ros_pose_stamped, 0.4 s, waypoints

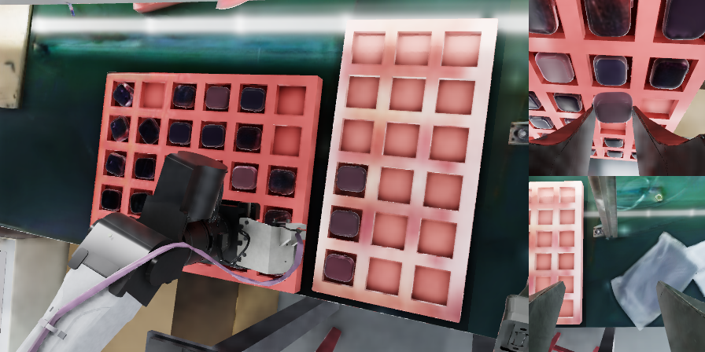R 269 -252 307, 82 -1 -57, -2 -100 -2, 87. L 249 175 75, 7 0 -100, -100 -2 -7, 35. Camera 319 -169 723, 1 40 -92, 12 -91 -40
right_pose: {position: {x: 0.2691, y: -0.2518, z: 0.3068}, orientation: {x: -0.886, y: 0.012, z: -0.464, w: 0.002}}
right_gripper: {position: 0.0870}
left_pose: {position: {x: 0.2491, y: 0.1747, z: 0.0751}, orientation: {x: -0.714, y: 0.699, z: -0.026, w: 0.025}}
left_gripper: {position: 0.0345}

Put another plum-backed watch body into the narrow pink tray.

right_pose: {position: {x: 0.2691, y: -0.2518, z: 0.3070}, orientation: {x: -0.886, y: 0.012, z: -0.464, w: 0.002}}
left_pose: {position: {x: 0.3638, y: 0.0427, z: 0.0826}, orientation: {x: -0.714, y: 0.699, z: -0.034, w: 0.016}}
left_gripper: {position: 0.0234}
